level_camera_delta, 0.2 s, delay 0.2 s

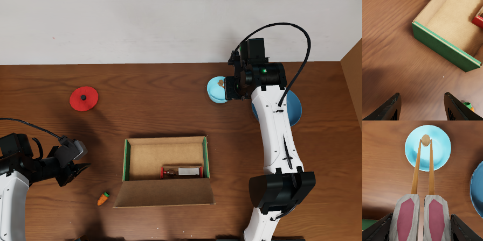R 181 662 403, -4 91 40, 100 1 8, 49. L -298 735 189, 51 76 39, 61 -1 -79, 39. Camera 896, 1 91 41, 100 -1 0

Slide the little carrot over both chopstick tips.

R488528511496502500497 L500500500500500500501
